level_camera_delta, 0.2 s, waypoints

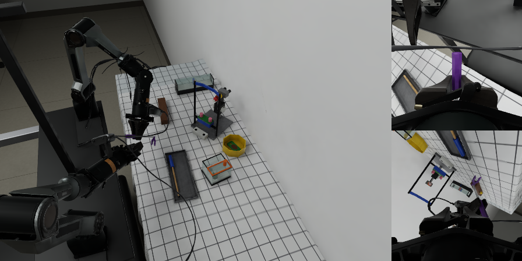R -196 678 581, 45 30 84, -80 55 23, 24. L -214 729 672, -12 73 -68, -74 39 54, 12. Camera 836, 0 72 69, 100 0 0

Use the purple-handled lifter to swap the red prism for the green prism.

R500500500500500500501 L536487470472483496488
